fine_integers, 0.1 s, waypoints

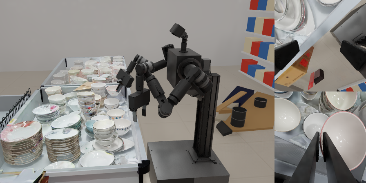R 487 -97 185, 50 1 -87, 45 -86 25, 5. L 372 415 194, 0 -1 -100, -68 -73 1, 86. Camera 530 1775 856, -10 -93 -34, -99 11 0
48676,-9715,18510,28045,7832,7566,541,37151,41532,19364,29154,-11455,33,8600

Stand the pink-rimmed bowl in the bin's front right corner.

49526,-16826,16761,28221,1580,7151,0,37158,41491,19362,29143,-11454,38,8598
